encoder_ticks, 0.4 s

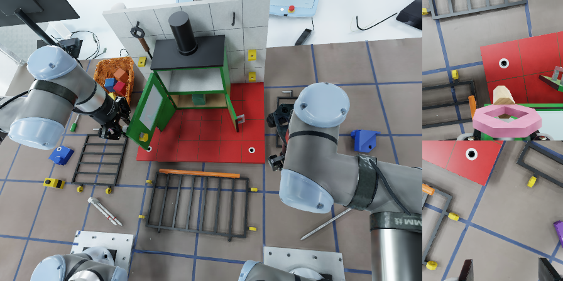R joints 79 -112 119 -98 -90 -36, 355 -305 261, 0 0 -100, 42 -91 0, 64. L joints -97 -85 -101 -82 91 -85, 440 194 296, 0 0 -100, 99 -17 0, 39. Camera 160 -198 895, 37 18 -91, 7 -98 -16
2943,773,3399,931,1028,1635,64,949,1077,894,1112,3081,1076,39

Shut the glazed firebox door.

2942,773,3399,931,1028,1635,64,949,1077,892,1115,3081,1076,0
